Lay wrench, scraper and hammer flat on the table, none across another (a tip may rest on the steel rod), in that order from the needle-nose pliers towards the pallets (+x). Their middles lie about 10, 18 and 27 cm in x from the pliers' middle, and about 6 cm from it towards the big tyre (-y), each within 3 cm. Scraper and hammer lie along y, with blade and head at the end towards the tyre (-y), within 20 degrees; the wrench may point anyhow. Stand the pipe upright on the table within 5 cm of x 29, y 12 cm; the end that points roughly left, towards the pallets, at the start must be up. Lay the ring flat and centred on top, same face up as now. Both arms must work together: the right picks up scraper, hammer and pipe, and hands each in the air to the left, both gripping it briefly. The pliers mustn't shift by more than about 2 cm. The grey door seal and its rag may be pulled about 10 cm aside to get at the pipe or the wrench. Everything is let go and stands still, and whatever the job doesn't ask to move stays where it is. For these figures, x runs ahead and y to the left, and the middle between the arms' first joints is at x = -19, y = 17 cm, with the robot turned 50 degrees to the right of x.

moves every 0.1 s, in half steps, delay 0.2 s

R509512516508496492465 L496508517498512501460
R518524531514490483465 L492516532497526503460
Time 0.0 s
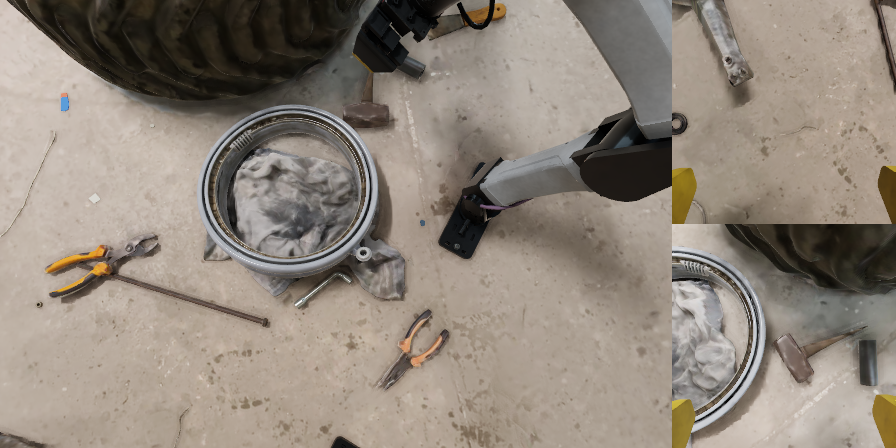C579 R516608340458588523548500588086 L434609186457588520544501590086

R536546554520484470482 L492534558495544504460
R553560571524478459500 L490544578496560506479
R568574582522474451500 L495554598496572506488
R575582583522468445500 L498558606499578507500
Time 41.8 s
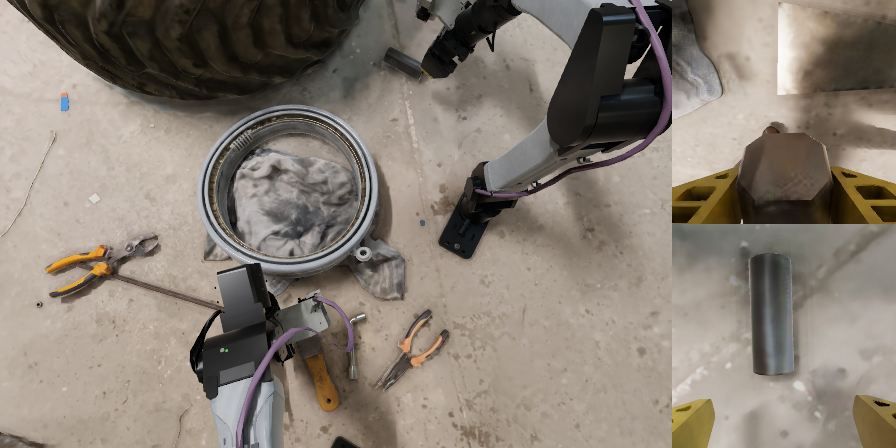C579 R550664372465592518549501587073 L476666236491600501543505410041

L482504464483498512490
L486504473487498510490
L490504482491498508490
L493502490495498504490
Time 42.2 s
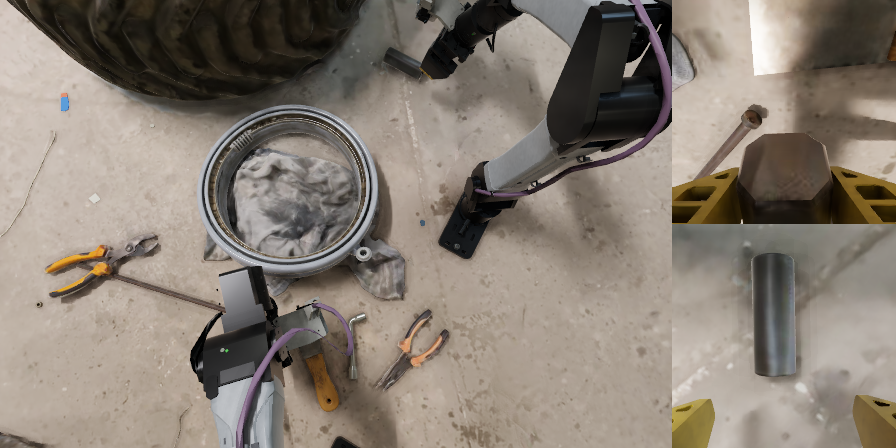C579 R550664372464592518548502587073 L475666231487599494543500410041

L496500495
hold
hold
hold
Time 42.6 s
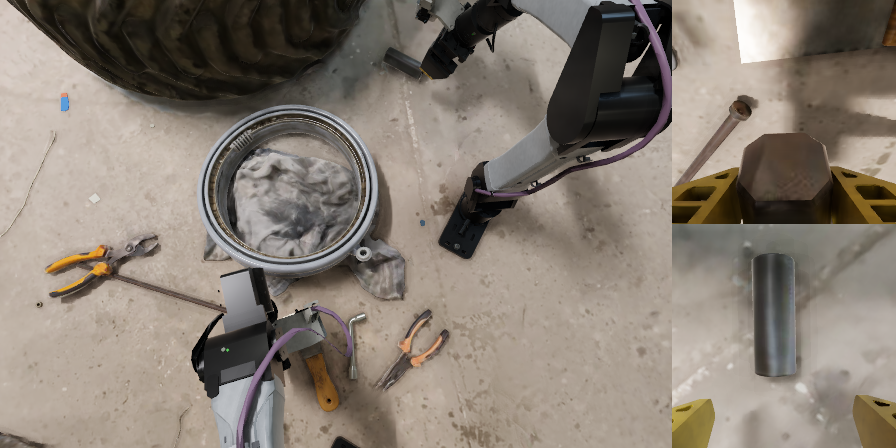C579 R550664372464592518548502587073 L474666230485599492543499410041

R492520497500500500488 L499518503503500501490
R483542492500500500488 L498536505505500502490
R473564499500500500494 L500548500
R466574512 L502550499503500501490
R471558524 L500538504
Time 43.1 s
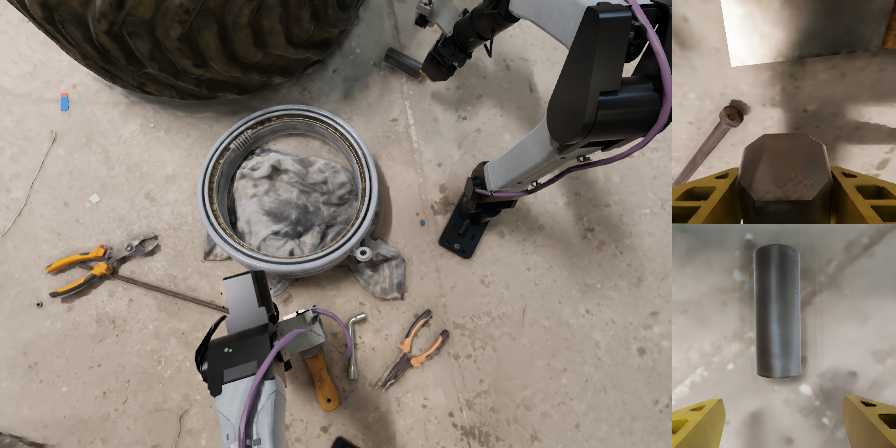C579 R549669370464592516548503588062 L475671228485598490543498410041

R480540528508506499500 L498530510505500502490
R488520527508506499500 L497520512508500503490
R490514526508506499500 L498516512507500501490
R493512518506504498500 L500512509
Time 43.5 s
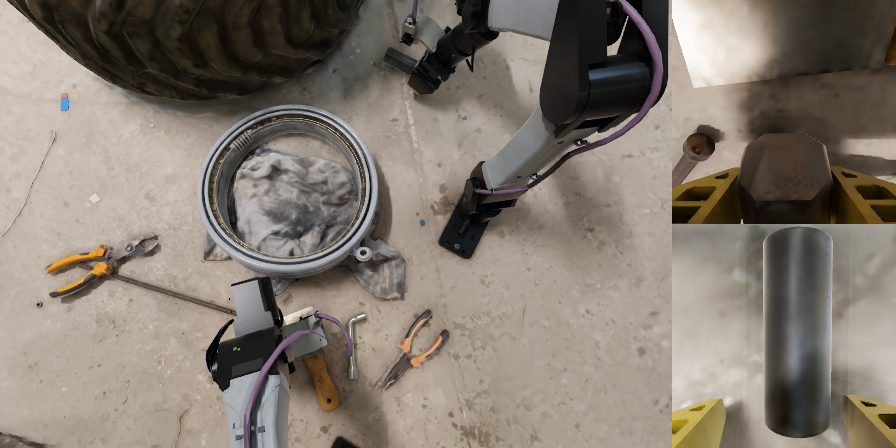C579 R545678372463592516547503588062 L475676227485598490543497410041

R494512516503504497500 L499510507
R496508511 L499512507
R497506508 L501512506
R499502507 L501510508
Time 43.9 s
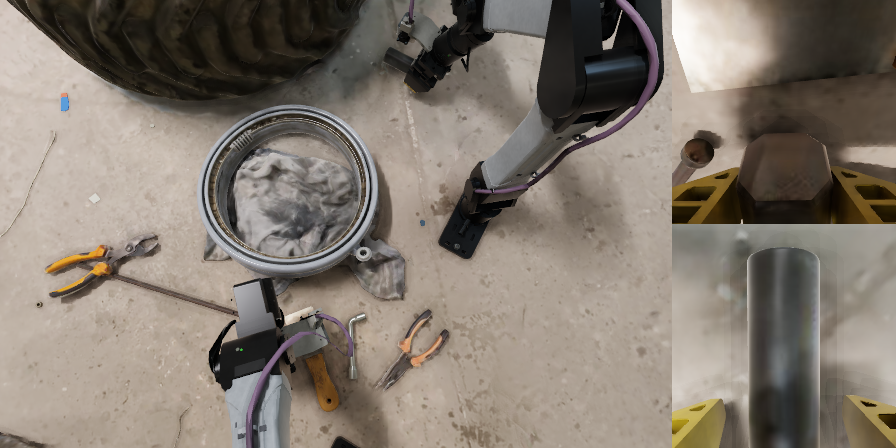C579 R544679373463591517547502588062 L475677227484598490542498409041

R499502507 L501510508
R501502506 L501510508
R501502506 L502510510
R501502506 L501510508
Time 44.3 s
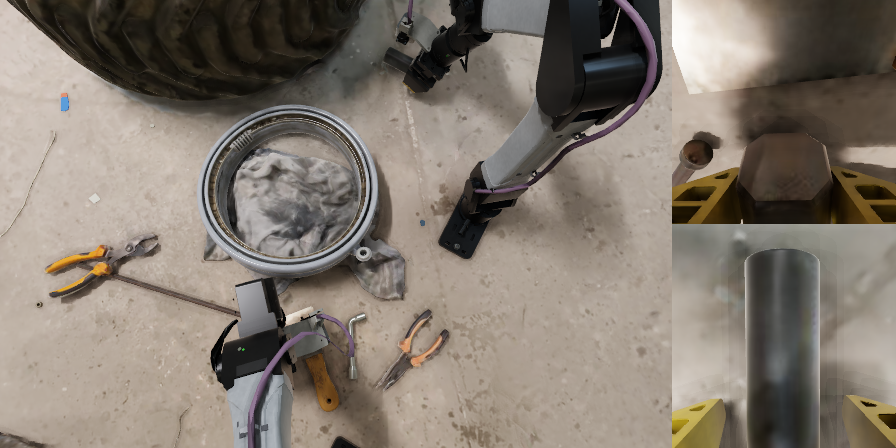C579 R544680374464591518548502588062 L475677227484598490542498409041

R500500504 L502510506
R500498504 L502510506
R500496504 L502508506
R500496504 L502508506
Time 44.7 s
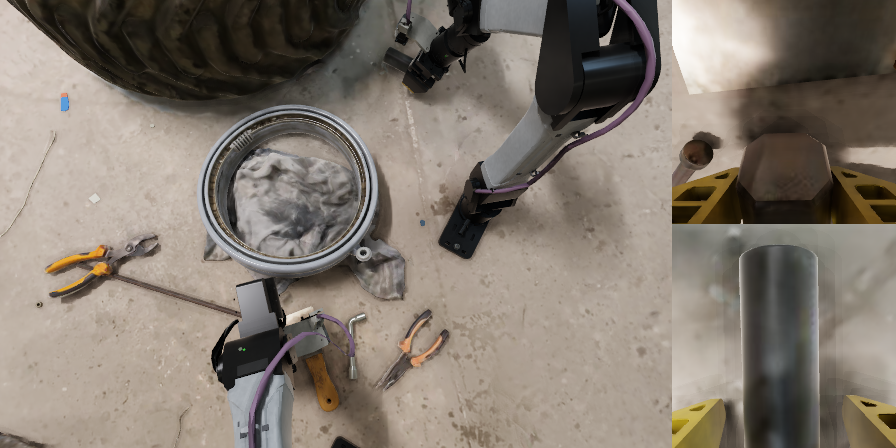C579 R544680374465592518549501587062 L475677227483598490542498409041

R500496504 L502508506
R500496504 L502508506
R500496504 L503508507
R499496503 L502508506
L502508506
L502508506
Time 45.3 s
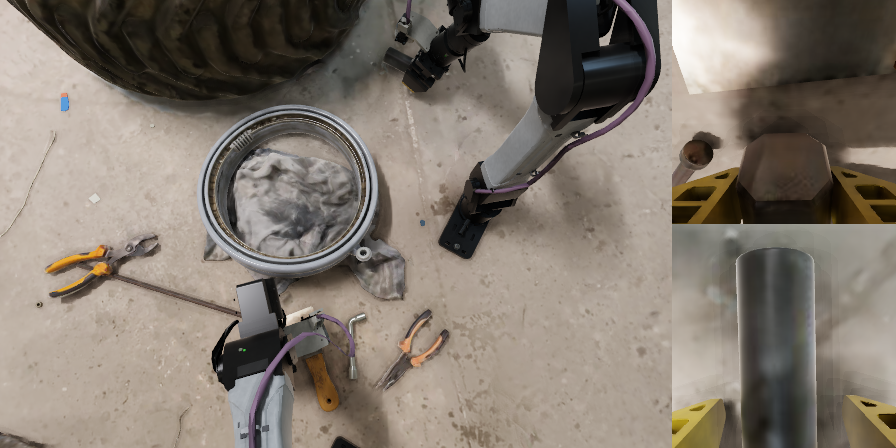C579 R544680374465592518549501587062 L475677227483598490542498409041

L502508506
R500498500500500500460 L502508506503498497515
R500498500500500500460 L502508506503498497515
R500498500500500500460 L502508506503498497514
R501500502500500500467 L509508500499500494500
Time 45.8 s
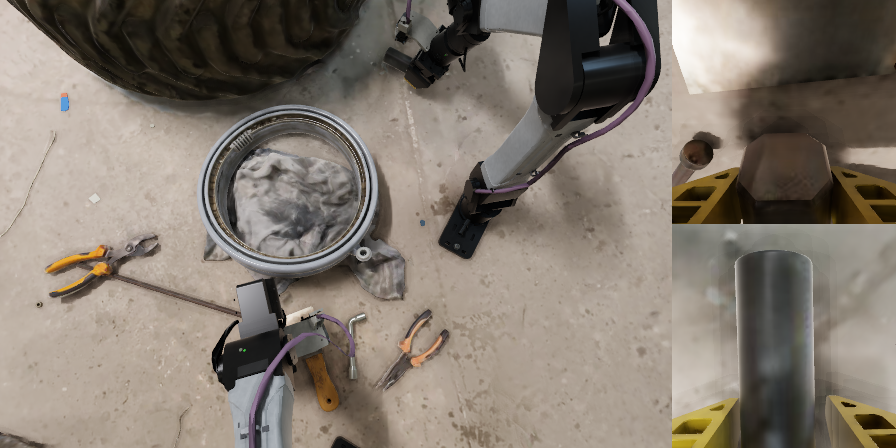C579 R544680374465592518549501587033 L474677228482598492543501410055

R501500502500500500467 L514508496497500493500
R500500500500500500467 L512508497497500493500
R502474499 L515486495497496493500
R503450497499498503490 L519464494496492491500
R468414492511490510490 L524438516508476488500
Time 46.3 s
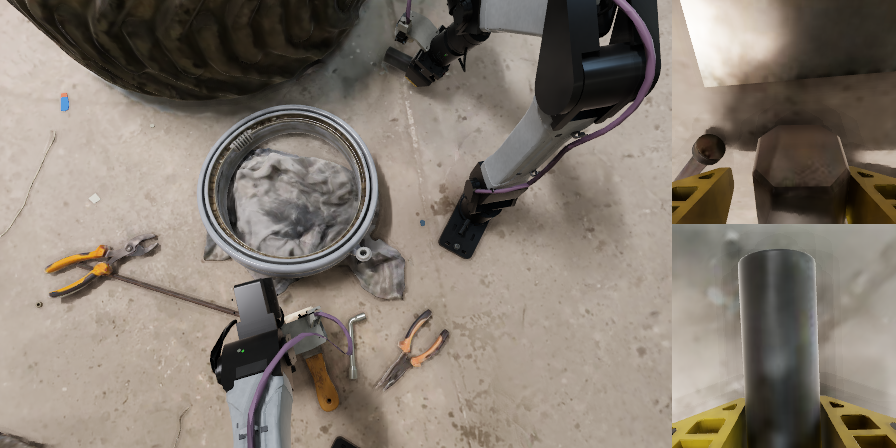C579 R544680374465592518549502587033 L474677228482598493543501410055

R431380491526480519490 L527416536519460488500
R391360475538468527490 L531406552530446485500
R363358461541458534490 L533404556535438480500
R359372437536456539490 L539408551534434477500
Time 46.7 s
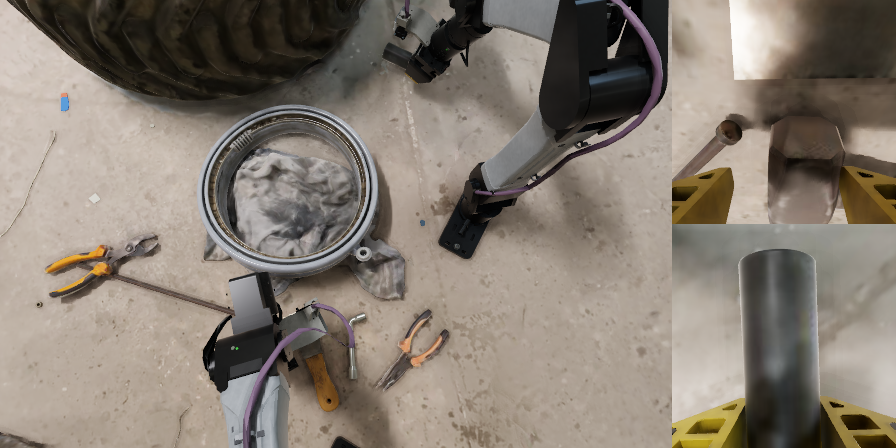C579 R538669371463591520542497591033 L475669232486599497556505417055

R365388421530456539490 L542412547532432473500
R376398406526456541490 L544412546530432469500
R384406393525456542490 L545410548531432467500
R394408382522454545490 L544406546532432464500
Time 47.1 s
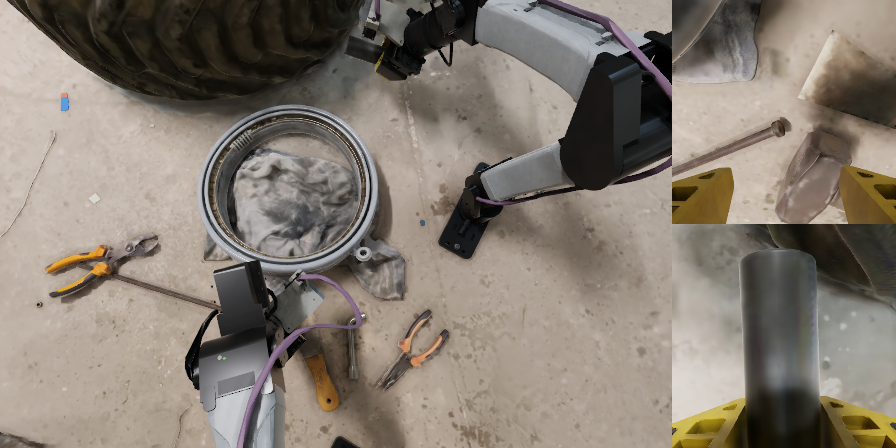C579 R518653359446581522519487597033 L479658241494599510579511440055

R403406376521454548490 L546402545532434462500
R417408368517452549490 L549398542530434459500
R427412362514452548490 L549394542529436457500
R442418357510450548490 L550392539528438453500
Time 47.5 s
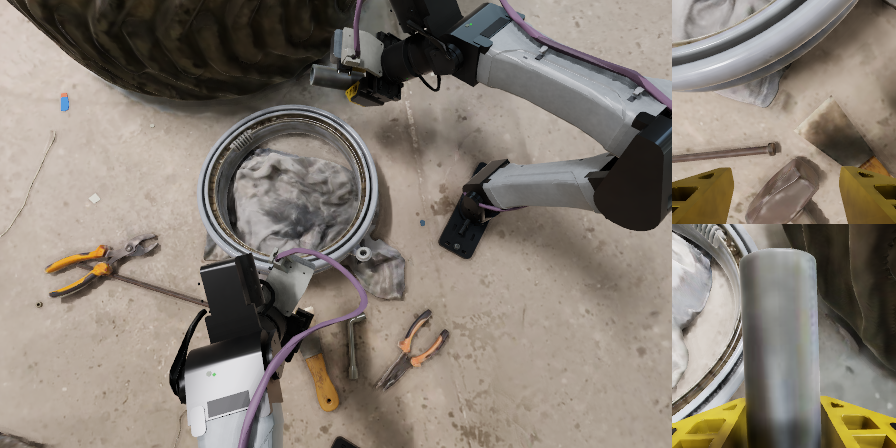C579 R504644338431571512497480598033 L483647248504597524595504470055

R453422352505450548490 L550390535526438449500
R470424350503450547490 L553388532524440446500
R481422347499448548490 L553384527524442444500
R497424347497446549490 L555380522523446442500
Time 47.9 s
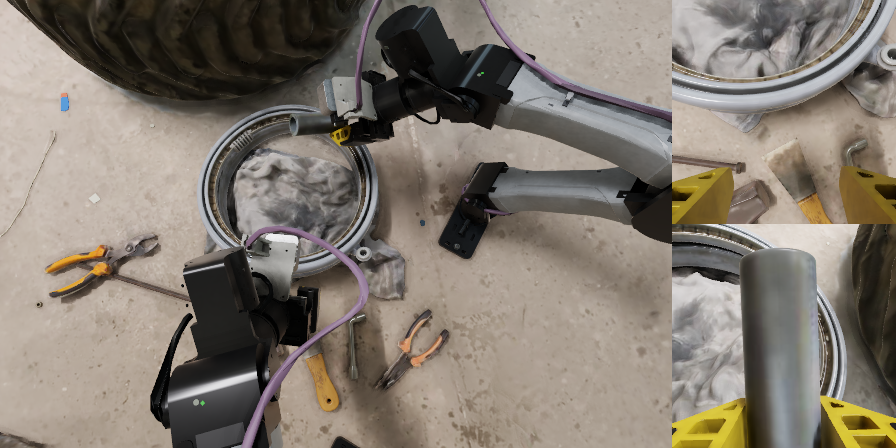C579 R499638314421561493474477594033 L488634254513592538599486500055

R508424348495446548490 L554376520520450441500
R519428363492450547490 L551382513517456445500
R523426377491452545490 L550390509516462447500
R520430406490462543490 L544408501513472455500
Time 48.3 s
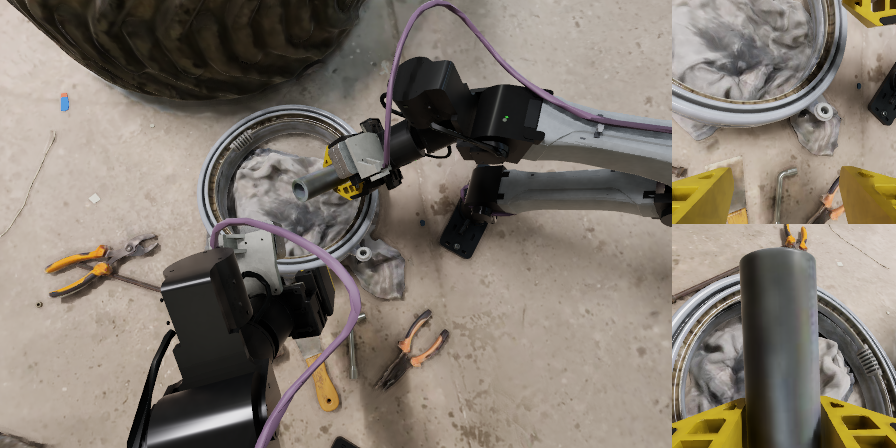C579 R503632287419548465449473582033 L494618258524582552587458525055

R517434423491468539490 L539418499512478462500
R513440444491476534490 L530428498510486474500
R508444459492482532490 L525438498511490480500
R503448472493488529490 L523448497510496487500
